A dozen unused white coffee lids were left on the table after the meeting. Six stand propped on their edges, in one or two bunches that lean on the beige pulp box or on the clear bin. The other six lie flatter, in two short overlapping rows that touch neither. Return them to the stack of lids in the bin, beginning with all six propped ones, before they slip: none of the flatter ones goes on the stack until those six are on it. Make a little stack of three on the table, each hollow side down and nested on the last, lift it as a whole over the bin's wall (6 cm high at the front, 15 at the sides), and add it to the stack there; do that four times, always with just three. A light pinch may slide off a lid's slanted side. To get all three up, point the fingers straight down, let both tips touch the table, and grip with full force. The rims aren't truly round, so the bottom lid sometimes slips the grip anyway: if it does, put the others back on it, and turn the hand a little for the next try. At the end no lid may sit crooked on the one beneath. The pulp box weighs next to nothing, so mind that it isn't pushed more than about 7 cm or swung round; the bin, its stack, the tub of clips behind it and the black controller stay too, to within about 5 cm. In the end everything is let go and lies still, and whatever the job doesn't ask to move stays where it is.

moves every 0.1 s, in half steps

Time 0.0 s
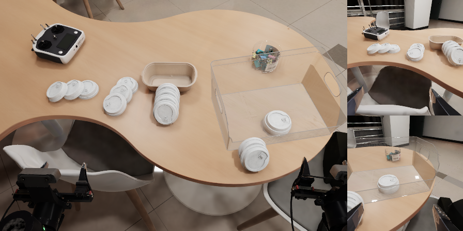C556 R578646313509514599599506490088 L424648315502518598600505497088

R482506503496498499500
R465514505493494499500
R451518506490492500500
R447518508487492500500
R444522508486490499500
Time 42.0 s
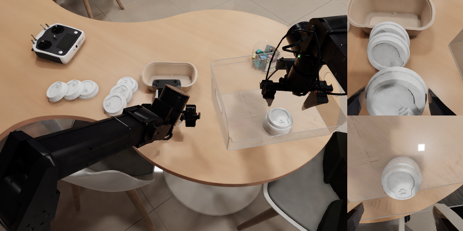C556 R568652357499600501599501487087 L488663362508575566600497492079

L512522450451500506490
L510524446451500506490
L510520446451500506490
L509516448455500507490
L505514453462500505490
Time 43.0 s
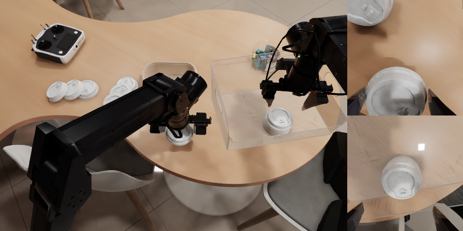C556 R568652357499600501599501487087 L494667348504597523600497493079

L502504476485500503490
L502506476485500503490
L500504482487498503490
L496502486492498504490
L496502489
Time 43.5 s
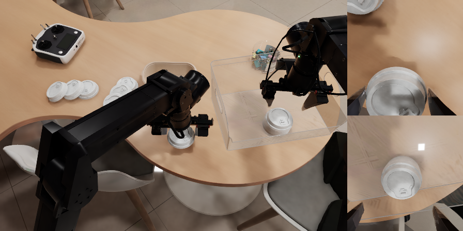C556 R568652357499600501599501487087 L495667345504599517600497494079

L496502492
L496502492
L496502492
L497500495
hold
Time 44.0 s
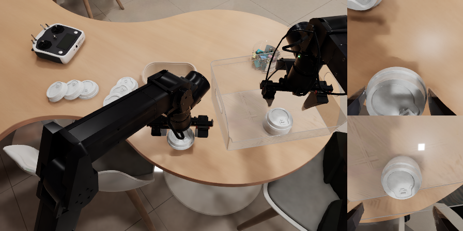C556 R568652357499600501599501487087 L494667344503599515600498494079

hold
hold
hold
L499516507503500500490
L501532514
L500542516506500499490
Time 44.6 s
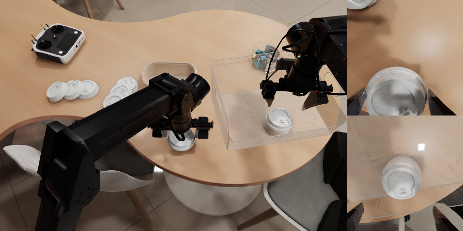C556 R568652357499600501599501487087 L495671345503599516600498494079

L500544513
L500536510
L501530508
L499518507
L499508504
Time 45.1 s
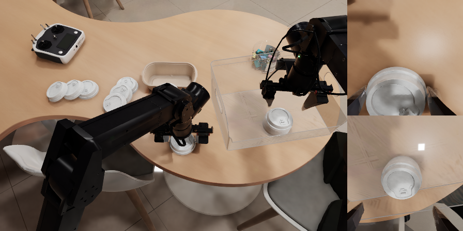C556 R568652357499600501599501487087 L495678346503598517600497494079

L497502503502500501514
L497502503502500501510
L496502505502500501507
L496502505
L496484502
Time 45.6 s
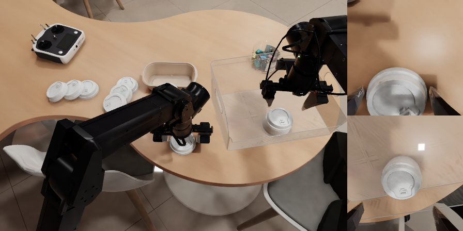C556 R568652357499600501599501487087 L495678346503598518600498494087

L497464500
L491452514514500499500
L486450527527500499500
L481458542537500496500
L481470549542500496500
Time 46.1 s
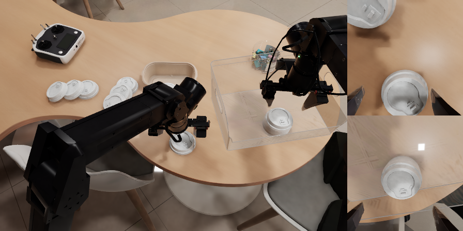C556 R568652357499600501599501487087 L492670350503595532600499494087

L481476552542500496500
L484474554545500495500
L485472553545500495500
L485470553545500495500
L492474538529500496500
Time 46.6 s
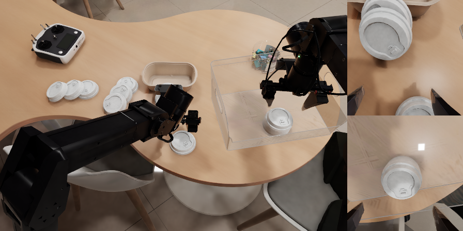C556 R568652357499600501599501487087 L487668360505581559600499493087

L493472533527500496500
L492474529527502496500
L490476531528500497500
L496476527521500496500
L497478523518500497500
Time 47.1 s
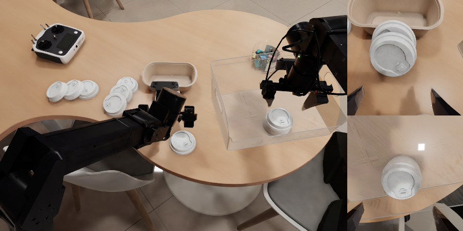C556 R568652357499600501599501487087 L485666365506570571600499492087

L496480520517500495500
L495480519515500497500
L495478519515500497500
L494478521515500497500
L495480516513500497500
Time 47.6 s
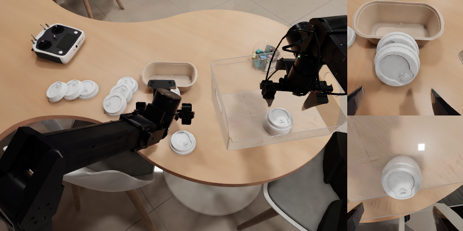C556 R568652357499600501599501487087 L483665369507564576600498492087

L500482510510500498500
L503484505507500498500
L502486504
L502486504
L502486504
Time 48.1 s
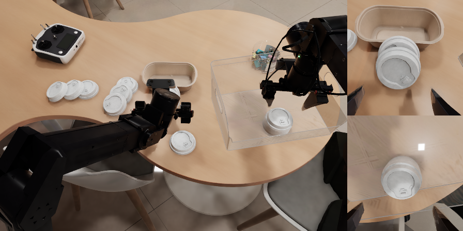C556 R568652357499600501599501487087 L483664369507562578600498492087

L502488504
L500494503
hold
hold
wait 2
L500510516
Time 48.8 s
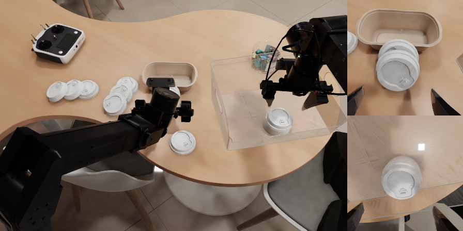C556 R568652357499600501599501487087 L483663370508561579600498492087

L500520531497500500500
L501530540
L501538540
L506536533
L507528529
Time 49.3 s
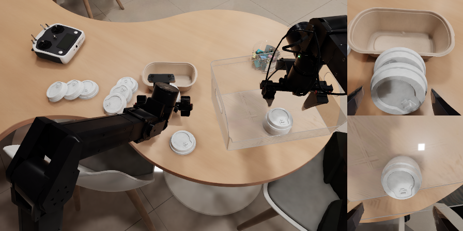C556 R568652357499600501599501487087 L483669379506562578600498493087

L507516516
L505510507
L503506503498504499479
L503508503498504499479
L503508500498502499487
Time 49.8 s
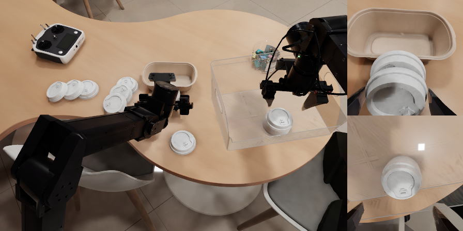C556 R568652357499600501599501487087 L483669380508562578600498492080

L503508500498502499488
L502492488498502499488
L501474477
L502466463487502503490
L504460457481504505490
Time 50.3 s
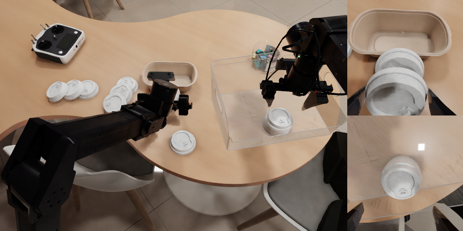C556 R568652357499600501599501487087 L483665376508565576600499491079

L512478448468508507490
L514496442460510508490
L514510439456512510490
L514514439453512510490
L514516442453512510490
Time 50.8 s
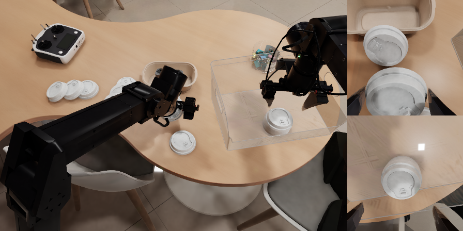C556 R568652357499600501599501487087 L488663366509584553598500482079

L512520438451512512490
L512518438453512513490
L511516436453512513490
L508514439457510511490
L504512444463508511490
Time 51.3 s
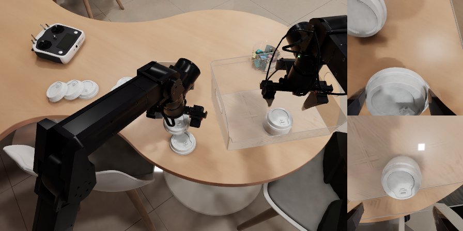C556 R568652357499600501599501487087 L492665355506597522597500474079

L502508453470506509490
L499506466478504505490
L498506470483504505490
L500504474485504506490
L500504474485504506490
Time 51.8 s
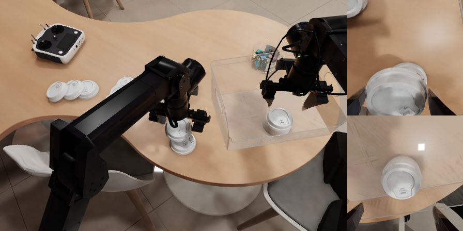C556 R568652357499600501599501487087 L493666350504600509596499471079

L502504473483504505490
L500504474485504503490
L500504474486504504490
L498502480491502505490
L497502485495502503490
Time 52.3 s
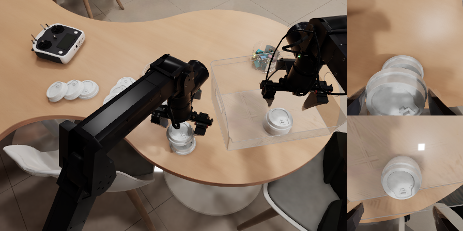C556 R568652357499600501599501487087 L494666346502600502595498469079

L496500489
L495500491
L496498492
L495496493
L497496495
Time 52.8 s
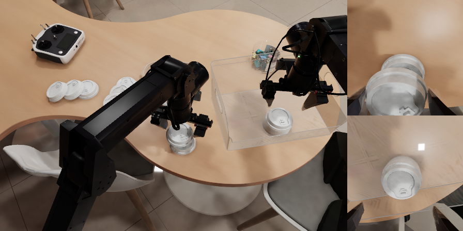C556 R568652357499600501599501487087 L494667346501600501595499469079

L498496496
L498498496
hold
hold
hold
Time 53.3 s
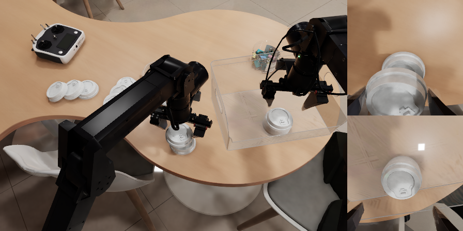C556 R568652357499600501599501487087 L493666345501600500595499469079

hold
L507516501
L514530501503500497490
L514540501
L512540505
L506532508
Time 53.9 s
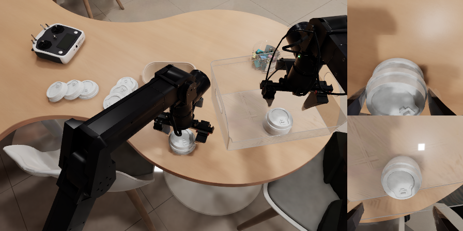C556 R568652357499600501599501487087 L495673345502600501595498468079

L503530505
L502520501
L500510503
L500504503503498500514
L500504503502498501510
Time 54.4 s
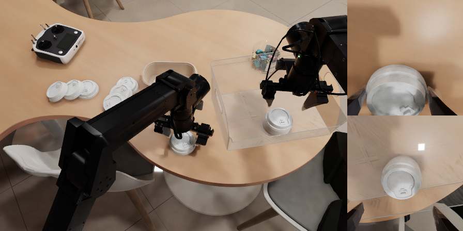C556 R568652357499600501599501487087 L496676345503600501595498468083

L500502503502498501507
hold
L497482500
L497462500
L492454516513496497500
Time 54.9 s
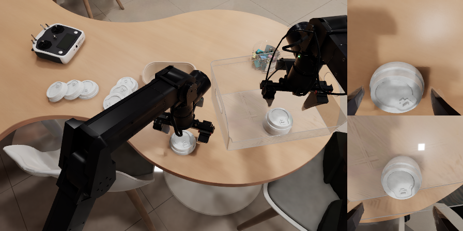C556 R568652357499600501599501487087 L496672346503600503595498468087

L484456529528492494500
L482468544538488492500
L484476557542488490500
L483486561542486490500
L482486560543486491500
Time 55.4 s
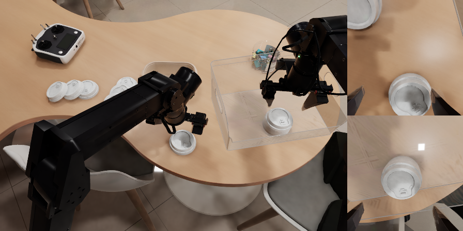C556 R568652357499600501599501487087 L492667354507595530597501475087

L486484558544488490500
L486482558544488490500
L486482561544486490500
L485480560544486490500
L486480555542488490500
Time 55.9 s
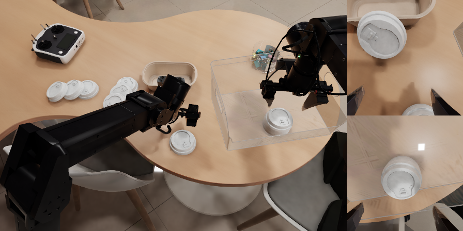C556 R568652357499600501599501487087 L488666365508581559599501485087

L487480551536490491500
L489482542529492493500
L493484531521496496500
L493486525517496495500
L494488523515496497500
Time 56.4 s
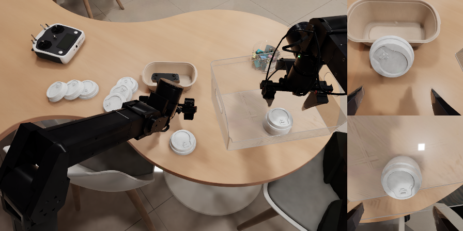C556 R568652357499600501599501487087 L485664371509569571599498490087

L491488524515496497500
L492490522514496499500
L492492522514496499500
L492494519511496499500
L495498512508498499500
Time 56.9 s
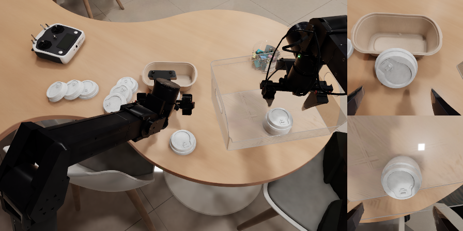C556 R568652357499600501599501487087 L484662375508563577600497492087

L496500507
L498502506
L499500507
L499500504
L499502504
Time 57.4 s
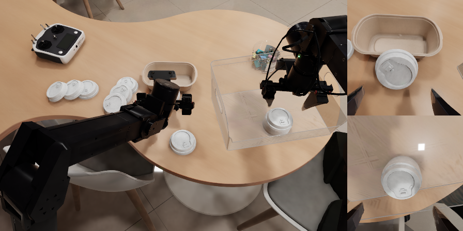C556 R568652357499600501599501487087 L484662375508562578600497492087

L499502504
hold
hold
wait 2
L499510514
L499520530497500500500
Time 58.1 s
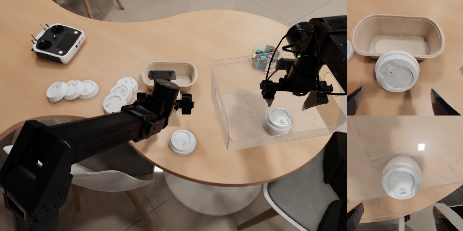C556 R568652357499600501599501487087 L484664377507562578600498492087

L500528541
L504528542
L506526533
L507518529
L507506516
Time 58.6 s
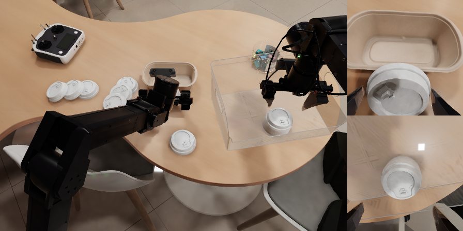C556 R568652357499600501599501487087 L483671385506563577600499493087

L508498506
L507496504501502498479
L506496502500502497479
L506496502500502497487
L507496501500502497488
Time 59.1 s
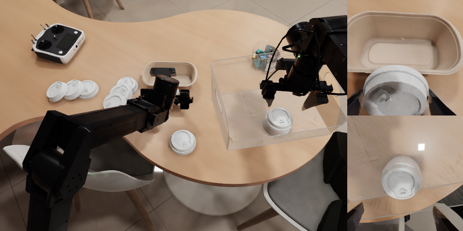C556 R568652357499600501599501487087 L484671386507563578600498492079

L502480488500502500488
L499464476
L499446473
L501438477
L500464484
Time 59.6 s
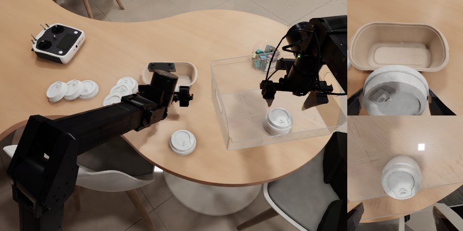C556 R568652357499600501599501487087 L483663383508563578600498491079

L496486492
L495496496
L497494497
L497494497
L496494499
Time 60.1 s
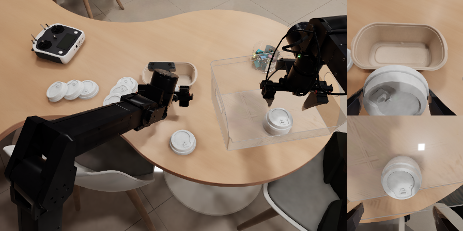C556 R568652357499600501599501487087 L483662382507563577600499491079

L498494499
hold
hold
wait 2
L506504479489502501490
L513508462476504504490
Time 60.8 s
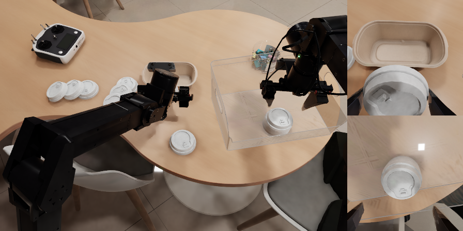C556 R568652357499600501599501487087 L483662380506566575600500492079

L520510447465508505490
L521512440459510505490
L519516436457510506490
L518518437455510507490
L516522436454510509490
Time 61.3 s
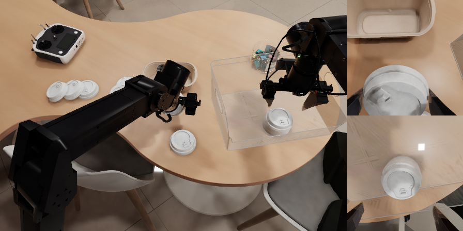C556 R568652357499600501599501487087 L488661367508585552599500485079

L513526433453510510490
L514524432454510509490
L514522432452510508490
L514520436455510507490
L510518441462508508490
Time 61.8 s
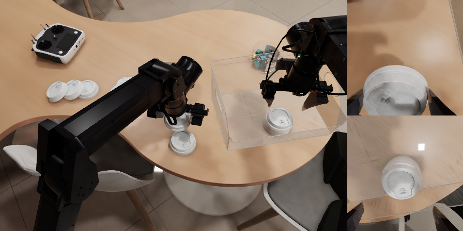C556 R568652357499600501599501487087 L492663355505597522598500478079

L508516449469506506490
L506512464476504504490
L503510471482502503490
L503510474485502503490
L506510474485504503490
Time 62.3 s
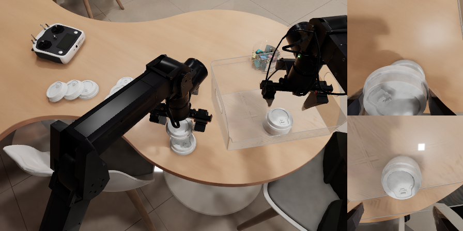C556 R568652357499600501599501487087 L494664348503600509597499475079

L505510475486504501490
L503510477486502501490
L505510478486502501490
L504510480487502503490
L503510484490502502490
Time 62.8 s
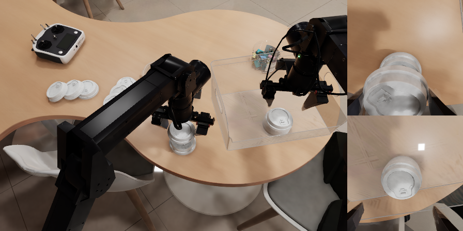C556 R568652357499600501599501487087 L495664345502600502597499474079

L500508490494500501490
L498506493
L499506494
L501504496
L501504496
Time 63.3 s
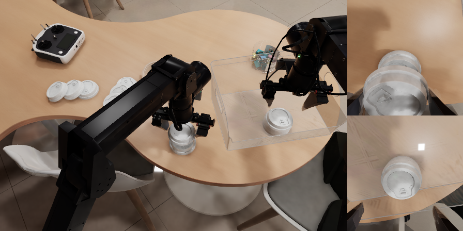C556 R568652357499600501599501487087 L495665344502600501596498474079

L500502497
hold
hold
hold
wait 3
L500516500
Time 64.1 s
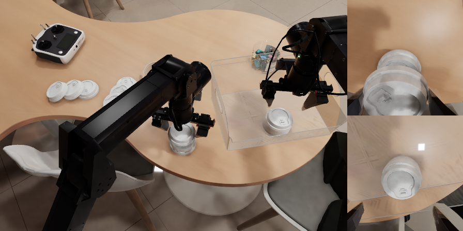C556 R568652357499600501599501487087 L495666344502600500597498474079

L501532498
L504540501
L506536505
L506530505
L503526503
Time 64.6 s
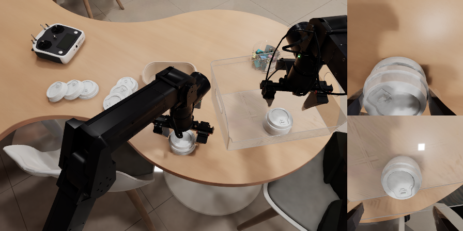C556 R568652357499600501599501487087 L495674343501600499597499474079

R491492482 L503514503
R482484465503496500500 L503504503
R470476452504494501500 L503498503503502500514
R458470450507492501500 L502498501503502500510
R450478451504492501500 L502498501503502500507
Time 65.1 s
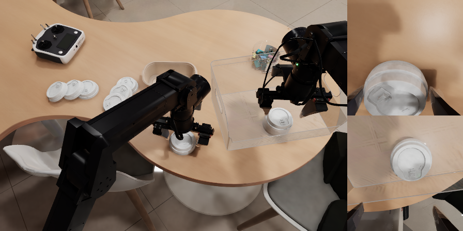C556 R562648347499600502600501492087 L495676344502600500597498474087

R446482453504492501500
R442486458504494501500 L499474502
R440486459506494502500 L497454500
R439490463504494501500 L481444508505498497500
R437492467504492501500 L463446516508496496500
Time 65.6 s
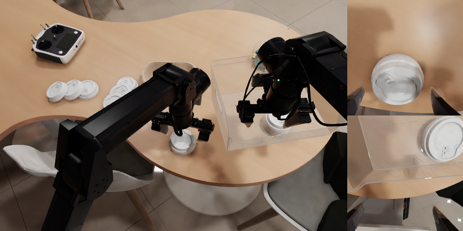C556 R548645337497600504600503500087 L495668344503600503597497474087

R434494470504492501500 L447462527511496496500
R434494470504494501500 L435480535513494497500
R433498474504494501500 L436492538514496496500
R432500476503494500500 L440492539515496494500
R431502480503494500500 L440494539515496494500
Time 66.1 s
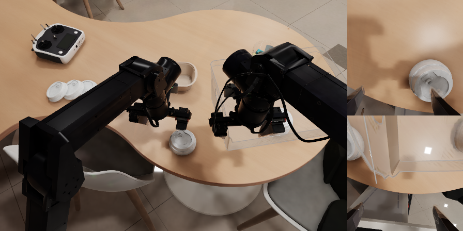C556 R531644330496600505600504508087 L479664351506599512598496479087

R430506481503494500500 L439494540515496494500
R429510489502494501500 L439496540515496494500
R428512493502494501500 L441496540517496495500
R429516499502494501500 L443496538515496494500
R428518503503494500500 L443496538514496496500
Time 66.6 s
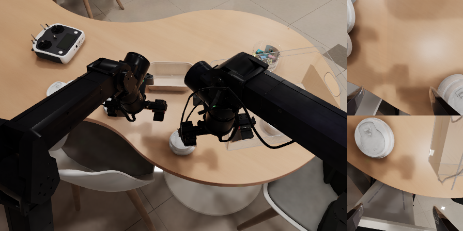C556 R514647327495600505599505514087 L464664360508597522599495484087

R430524513501496498500 L440496539514496496500
R435530519501496498500 L440496539514496496500
R448536529501494498500 L441494540512496495500
R455536536501494498500 L446494541512498495500
R473522527 L467496527508500496500
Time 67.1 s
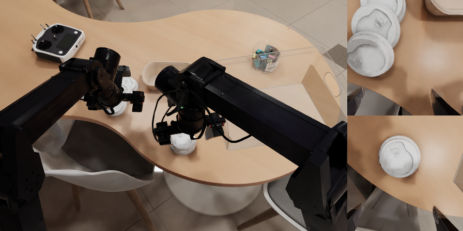C556 R500655333495600505598504518087 L450664367509595530599494489087

R484520526 L474498523505500497500
R487518528501496498500 L474498523505500497500
R490524531 L475498524507500495500
R494520523500496497500 L475500524
R498514519 L484502520
